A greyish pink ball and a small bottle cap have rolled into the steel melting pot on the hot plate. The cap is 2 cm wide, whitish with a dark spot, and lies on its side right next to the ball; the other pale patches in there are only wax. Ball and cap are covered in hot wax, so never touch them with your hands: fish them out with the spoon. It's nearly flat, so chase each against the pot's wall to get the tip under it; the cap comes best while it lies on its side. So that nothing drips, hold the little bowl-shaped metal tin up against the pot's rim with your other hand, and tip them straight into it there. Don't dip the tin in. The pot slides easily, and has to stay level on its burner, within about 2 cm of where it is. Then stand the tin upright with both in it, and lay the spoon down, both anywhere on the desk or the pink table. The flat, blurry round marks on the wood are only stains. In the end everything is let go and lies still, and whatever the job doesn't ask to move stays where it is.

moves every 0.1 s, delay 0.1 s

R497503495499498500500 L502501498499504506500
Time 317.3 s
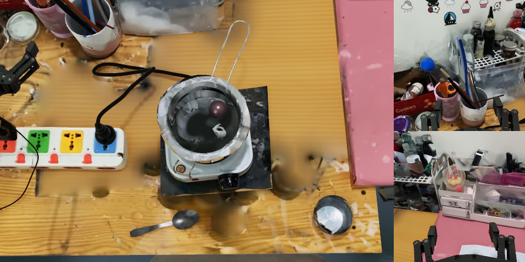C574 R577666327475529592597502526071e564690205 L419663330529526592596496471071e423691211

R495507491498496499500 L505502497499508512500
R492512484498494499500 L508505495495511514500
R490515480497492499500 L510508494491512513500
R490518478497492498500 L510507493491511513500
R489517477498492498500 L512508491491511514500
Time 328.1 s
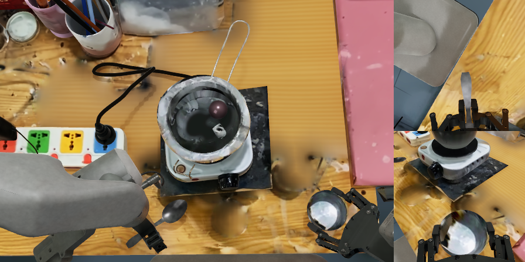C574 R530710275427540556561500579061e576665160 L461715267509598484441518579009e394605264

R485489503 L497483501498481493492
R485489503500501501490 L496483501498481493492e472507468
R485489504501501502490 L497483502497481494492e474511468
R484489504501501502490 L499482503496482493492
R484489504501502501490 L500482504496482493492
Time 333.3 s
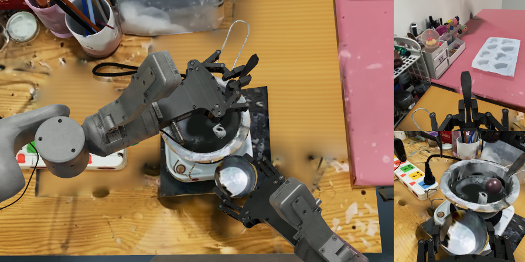C574 R496695286432533565569500573061e564675166 L502671318587523544545501411009e381627253

hold
L501506500
L503513500499500501492
L499516498
L495514496
L493512497
L494511498
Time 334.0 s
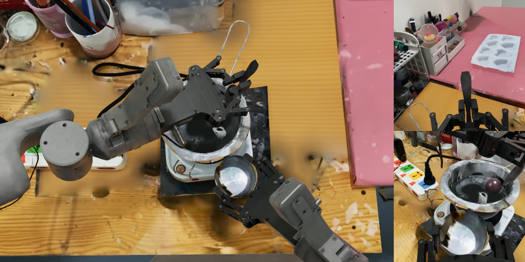C574 R496695286432533565569500573061e564675166 L501676317587523543545500410009e382628253

L495510498
L496509498
L497507498
L497506499
L493504497
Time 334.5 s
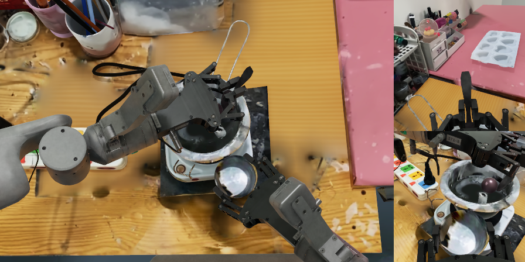C574 R496695286432533565569500573061e564675166 L500679316587523543545500410009e381629252

L489503495
L488502493
L489501492
L489501492
L489501493
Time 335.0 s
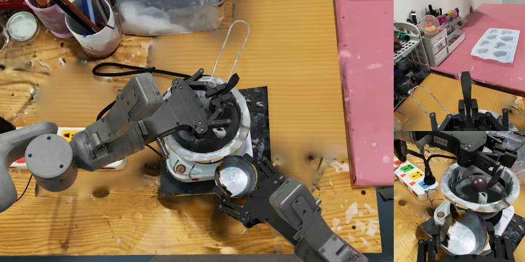C574 R496695286432533565569500573061e564675166 L494680314587524544545500411009e378628247

L488500493e493502485
L488500493e493502485
L489500494
L491498494
L499500498497500507492
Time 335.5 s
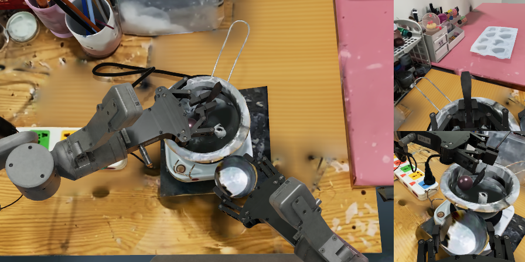C574 R496695286432533565569500573061e564675166 L489680311587524543545500411009e376628243

L508502503493500513492
L513500505493501514492
L512501505494501515492
L511503505494501515492
L511503504494501515492
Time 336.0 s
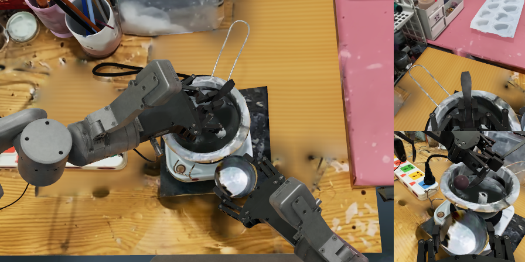C574 R496695286432533565569500573061e564675166 L493683312576552538545499411009e378624248

L508505505494500514492
L506504505495500511492e513498519
L505504504496501509492e511500515
L503502502498500505492
L501503501498500505492
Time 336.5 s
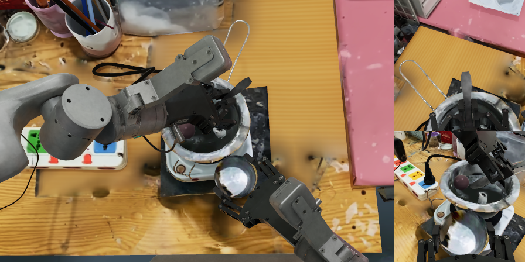C574 R496695286432533565569500573061e564675166 L496686314565568532545500411009e385621258

L500505501497500507492
L501505502497500508492
L501505502497500508492
L501502502499500504492
hold
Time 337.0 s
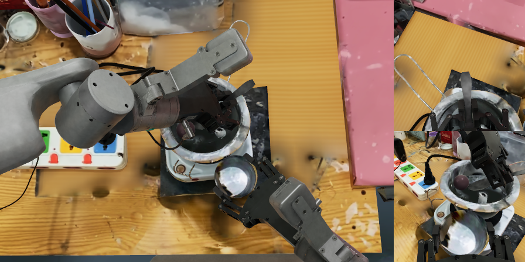C574 R496695286432533565569500573061e564675166 L496689314557577528545500411009e388619262

hold
hold
L498500498501500499492
L497500494502500497492
L495503492500500499492
L494505494498500503492
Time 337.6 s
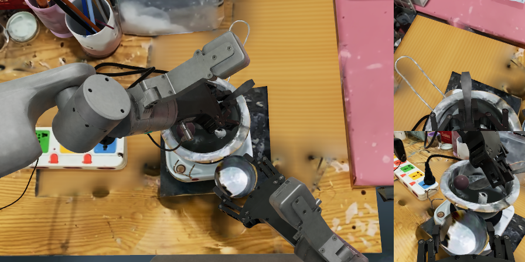C574 R496695286432533565569500573061e564675166 L495688313559575530545500411009e387619261

L494504495497500504492
L494502495498500504492
L493503496498500504492
L493503495498501504492
L494504495498501504492
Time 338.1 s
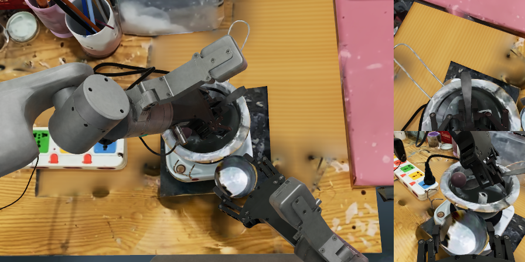C574 R496695286432533565569500573061e564675166 L492690311553580527545500411009e388618261

L494503496498500504492
L497504498496500507492
L501504500495500510492
L503502501495501510492
L503501501495501509492
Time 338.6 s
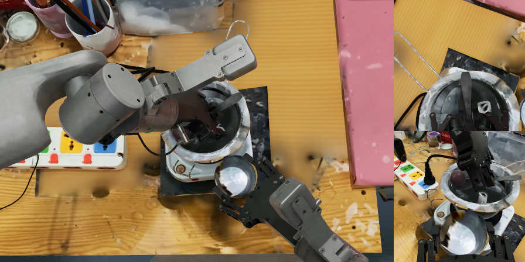C574 R496695286432533565569500573061e564675166 L490692310541589520545499411009e393615266

L502500502496500509492
L502499502496500510492
L502496502496500510492e525476514
L502494502496501509492e526470512
L497491503497501508492
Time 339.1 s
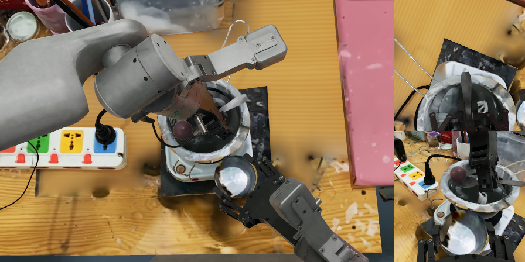C574 R496695286432533565569500573061e564675166 L492691310526596512545499411009e403608272

L496488501497500506492
L498492500499500503492e509483500
L500497500e505488499
L498501500
L499502498
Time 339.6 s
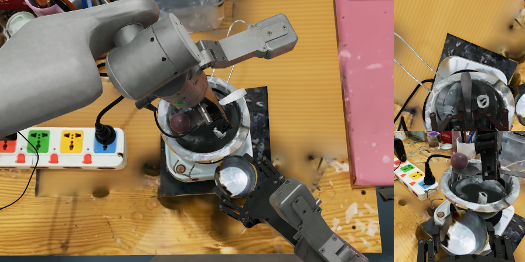C574 R496695286432533565569500573061e564675166 L491687311521597510545500411009e408601274

L499501498
L499501498
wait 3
L504499501500498500492
L508498502500497499492
L516498501501495499492e517483503
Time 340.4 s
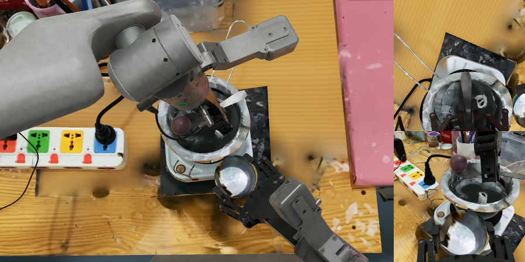C574 R496695286432533565569500573061e564675166 L492687310521597510547499411009e410599274

L522497498501493499492e523479503
L521496495501494500492
L520497491500495498492
L520498488501496498492
L520498485501497498492
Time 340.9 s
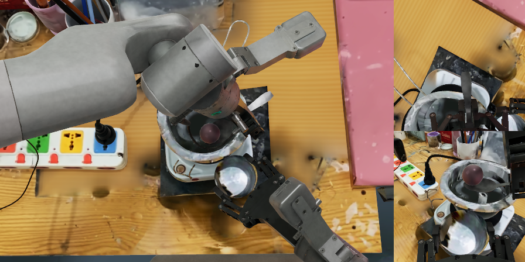C574 R496695286432533565569500573061e564675166 L503686307524596513557497418009e418593275

L520498483501498498492
L520498483501498498492
L519498484501500498492
L516498487501500498492
L511498490
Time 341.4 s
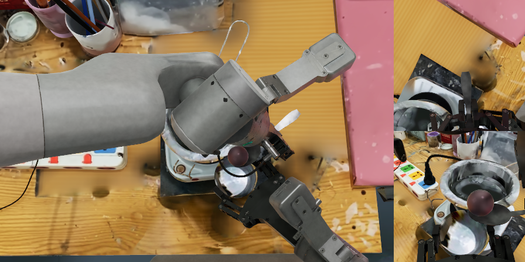C574 R496695286432533565569500573061e564675166 L513685299527595515559496420009e421592276

L507498492501501499492
L503496495506501493492e481513500
L500494497510500488492e465521497
L498494494509499486492
L498493495509500486492
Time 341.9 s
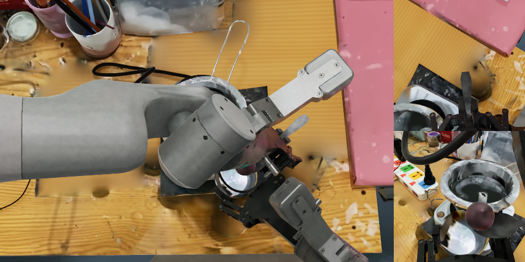C574 R496695286432533565569500573061e564675166 L514683297541587527559498419009e414597275

L497494495508500488492
L496497495506500490492
L496497496505500492492e478517492
L496496496505500492492e480517491
L498490497507503490492
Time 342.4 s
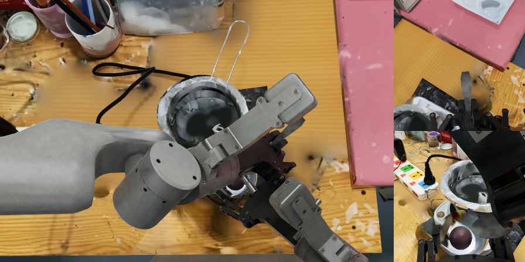C574 R496695286432533565569500573061e564675166 L513679296556573538558498418009e400604269

L497488497507507490492
L495490499506510490492
L494493500506511491492
L493495502505511492492
L493496502504512492492
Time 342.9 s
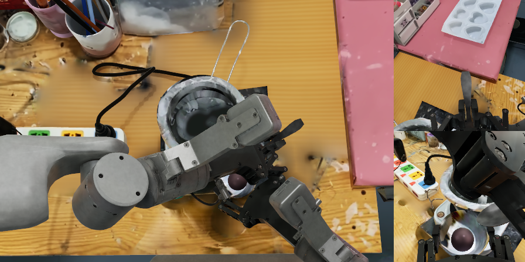C574 R496695286432533565569500573061e564675166 L512673294576556532539500408009e389609261

L491496505504512492492
L491497505503512492492
L490498506503512492492e490515489
L490499506503512492492e492515492
L490498507502511491492
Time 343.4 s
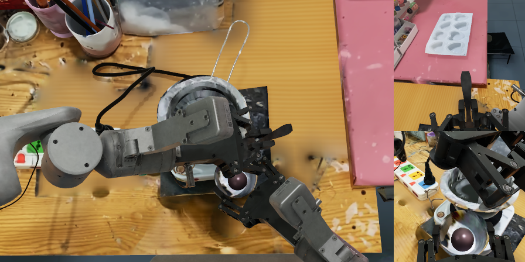C574 R496695286432533565569500573061e564675166 L508671295590542514514502401009e383614255

L489498507501512491492
L488499507501512491492
L489499508501512490492
L490500508500511491492
L492502508499508493492
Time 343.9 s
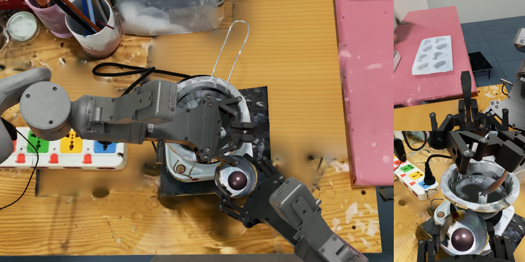C574 R496695286432533565569500573061e564675166 L502670297596525491490503401009e384619257

L494501506499506494492
L497500504499504496492
L497500504499503495492
L495499504499503493492
L494501504498503493492
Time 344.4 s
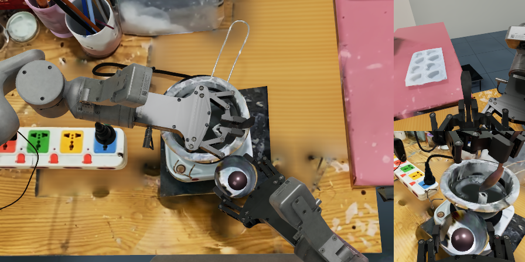C574 R496695286432533565569500573061e564675166 L500670298597514482481503402009e387623261

L495501504498504493492
L498501503499502497492
L500501503e500506499
L501499502e499505498
hold
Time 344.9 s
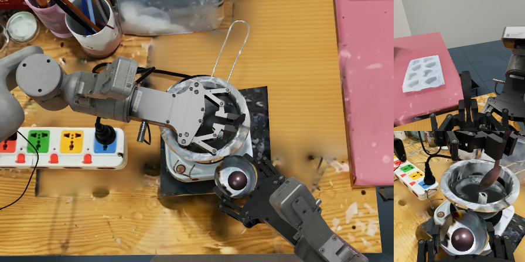C574 R496695286432533565569500573061e564675166 L498670299597509478478502402009e389627262

hold
hold
L500506500
L500512500501500502492
L500514500
L500512501
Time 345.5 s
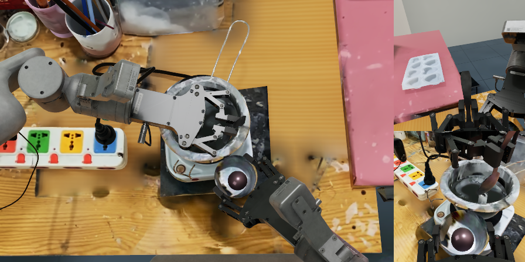C574 R496695286432533565569500573061e564675166 L498673299597510478478503402009e389628262

L500510501
L499508501
L499507502
L499507502
L500506502
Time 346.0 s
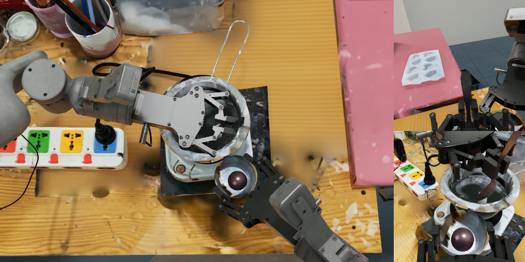C574 R496695286432533565569500573061e564675166 L498677300597510478478503402009e390630263

L500505503
L499503501500501503492
L498502500501502506492
L500502501503505511492
L503503503504507514492
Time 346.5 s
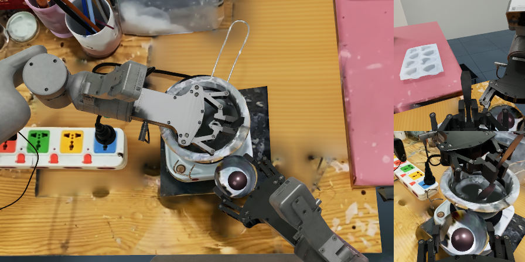C574 R496695286432533565569500573061e564675166 L497679300595520475475502403009e392628265

L505502505505508515492
L504504505505508516492
L503502503503504509492e507494506
L502502503503504508492e506497505
L501506502503505511492
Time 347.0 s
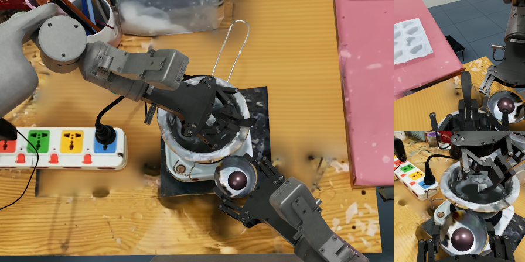C574 R496695286432533565569500573061e564675166 L498682302584543467463501407009e397621270

L504501503504504508492
L501503503503503507492
L498507502502504508492
L499504502502503506492
hold
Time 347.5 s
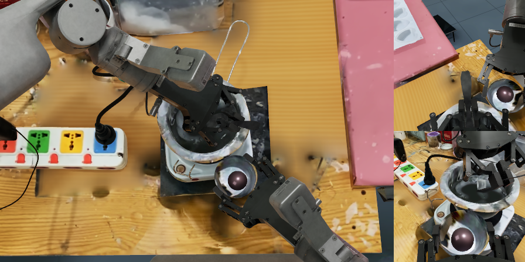C574 R496695286432533565569500573061e564675166 L499684303575556464457500410009e401617272

hold
hold
hold
L501501501501500503492
L501502503503501506492
L501503502505502509492
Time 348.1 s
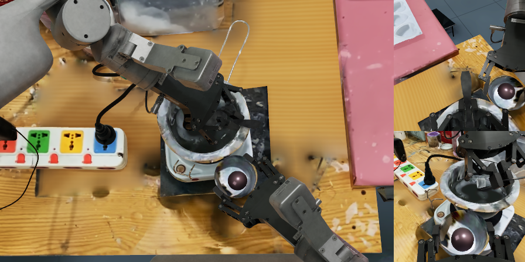C574 R496695286432533565569500573061e564675166 L499684304572560465457500410009e402615273

L500507502506502512492
L499506501505503511492
L499506501505502510492
L499505501504502508492
L498504501503502507492
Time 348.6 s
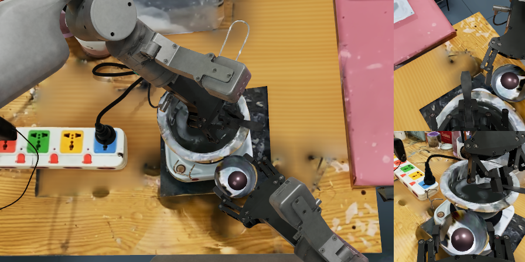C574 R496695286432533565569500573061e564675166 L498687304559575469453500412009e406610275

L496506502503501507492
L497504502503501505492
L499502501
hold
hold
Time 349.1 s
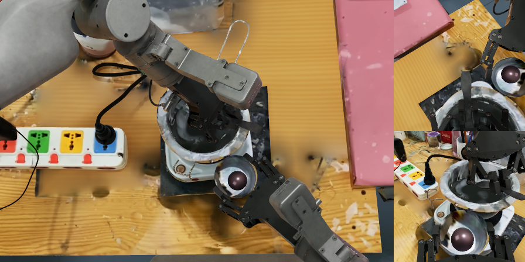C574 R496695286432533565569500573061e564675166 L497689305554579471452500412009e409608276

hold
L498501497500506501492
L497502495501512502492
L496504494501514502492
L494504493501514502492
L493503499501508501492
L492502504
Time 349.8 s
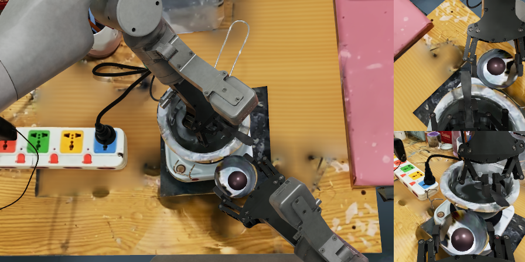C574 R496695286432533565569500573061e564675166 L495690303544581462434500425009e413607278

L491501506500499501492
L491501507e503492500
L492500507501500501492e505490500
L493500507
L497501503504500504492
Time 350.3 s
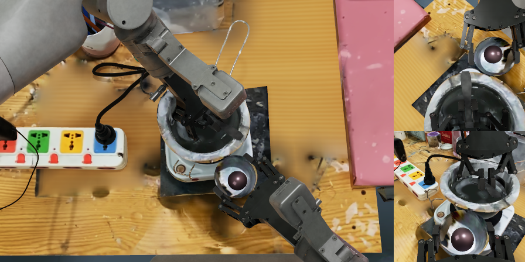C574 R496695286432533565569500573061e564675166 L491691306543582463435500424009e414605277

L500503499506500508492
L503501497507501509492
L502501498507501509492
L501500498507500508492
L501499498507500508492
